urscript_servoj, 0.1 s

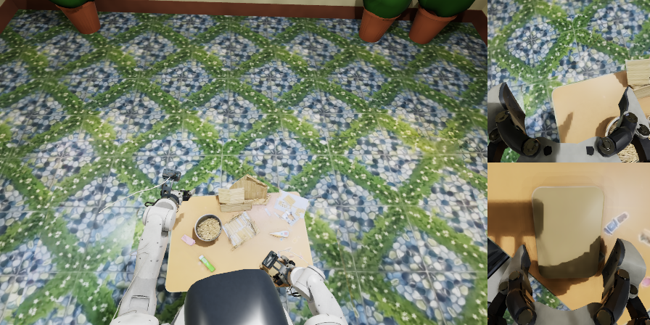R joints -124 -53 85 -130 -66 -24 64, 244 -178 13, 30 36 -88, 78 -63 1, 97. L joints 80 -76 -84 -104 73 0 -61, 554 253 187, 79 -10 -61, -15 -99 -3, 126. Camera 72 -11 1275, 49 -1 -87, 1 -100 2
servoj([-2.1648, -0.9236, 1.4759, -2.2706, -1.1435, -0.4125, 1.1113]) # right
rq_move(60) # right
servoj([1.3880, -1.3198, -1.4636, -1.8178, 1.2776, 0.0026, -1.0693]) # left
rq_move(0) # left

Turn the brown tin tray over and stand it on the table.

servoj([-2.1626, -0.9276, 1.4683, -2.2586, -1.1535, -0.4139, 1.0994]) # right
rq_move(61) # right
